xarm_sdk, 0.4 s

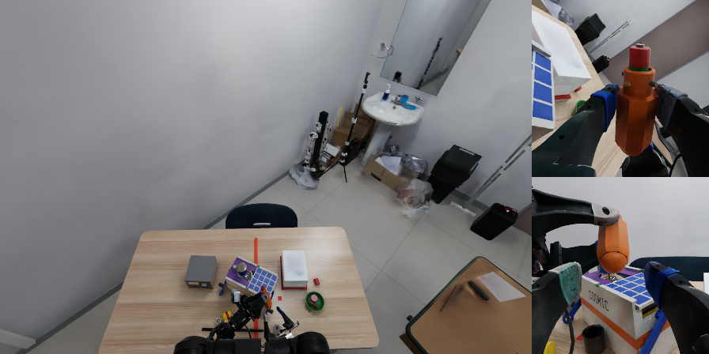R 181 -69 185, 84 38 38, 44 -89 -9, 50. L 236 -39 219, 62 -77 11, -51 -29 81, 30. Camera -86 -20 1222, 70 -3 -71, -3 -100 2
right.set_servo_cartesian([180.7, -69.0, 185.4, -12.7, -66.9, -142.0])
right.set_gripper_position(453)
left.set_servo_cartesian([235.5, -38.7, 219.1, 82.4, -35.1, 43.2])
left.set_gripper_position(273)

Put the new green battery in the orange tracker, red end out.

right.set_servo_cartesian([200.3, -60.1, 195.2, -10.2, -67.6, -144.3])
right.set_gripper_position(458)
left.set_servo_cartesian([235.4, -38.9, 219.0, 82.4, -35.0, 43.1])
left.set_gripper_position(0)
